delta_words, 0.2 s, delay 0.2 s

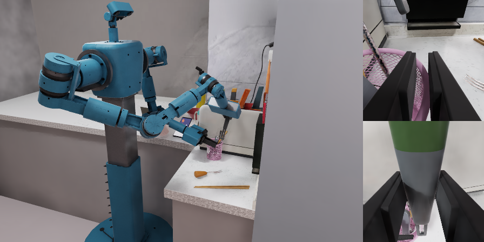R 234 452 1308, 30 63 72, 88 12 -47, 23. L 168 599 1290, 86 29 -42, -43 -1 -90, 9. Camera 695, 0 34 94, 100 0 0

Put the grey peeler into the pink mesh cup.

R left 19 down 11 away 39 tipaway 2 cw 2 tipleft 6 close 4 L right 0 close 3
